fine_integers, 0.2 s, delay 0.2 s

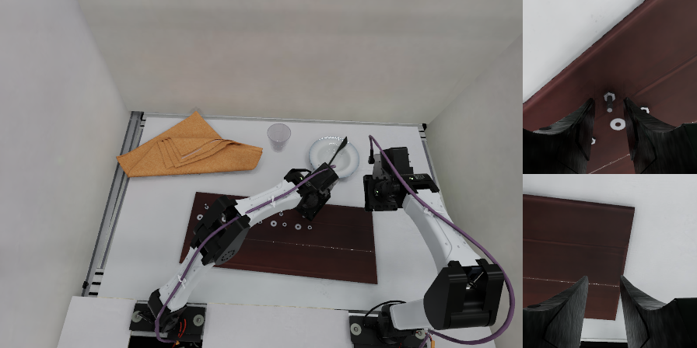R 319 -266 137, 40 4 -92, 7 -100 -1, 32. L 338 -84 33, 30 -25 -92, -63 -77 0, 33. Camera -102 37 995, 51 3 -86, 5 -100 0
31877,-26622,13660,-30490,-1108,-6403,3208,33833,-8421,3275,27805,-9949,5634,3269

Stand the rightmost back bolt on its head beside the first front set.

31895,-26620,13665,-30488,-1108,-6409,3180,33836,-8427,3389,27791,-9842,5745,3190
